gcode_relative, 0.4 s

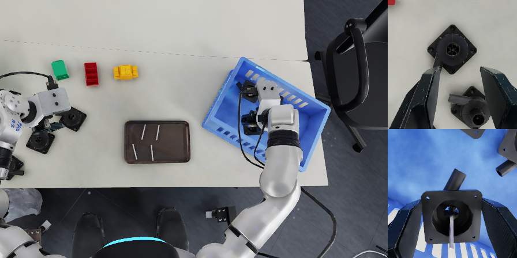R 323 -319 74, 19 2 -98, 2 -100 -1, 53. L 339 176 67, 9 -41 -91, -96 -28 3, 39. Camera 141 3 860, 20 -19 -96, -6 -98 18

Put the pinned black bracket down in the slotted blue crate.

T1 G91 G1 X-0.9 Y1.6 Z-18.0 A0.2 B0.0 C0.3 S11.9
T2 G91 G1 X-0.2 Y-0.4 Z0.9 A-0.1 B0.3 C-0.1 S39.7
